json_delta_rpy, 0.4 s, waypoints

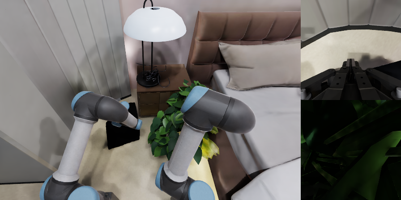R 540 -405 246, 13 7 -99, -39 -91 -12, 1. L 745 257 138, 49 41 -77, 65 -76 0, 1. Camera -105 -23 1187, 68 -3 -73, -4 -100 0

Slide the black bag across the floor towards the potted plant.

{"right": {"position": {"x": -0.5, "y": 0.4, "z": 0.4}, "rotation": {"roll": -0.1, "pitch": -0.2, "yaw": 0.5}, "grip": 0.00}, "left": {"position": {"x": -35.7, "y": -13.9, "z": 1.1}, "rotation": {"roll": 0.1, "pitch": 0.0, "yaw": 1.9}, "grip": 0.00}}
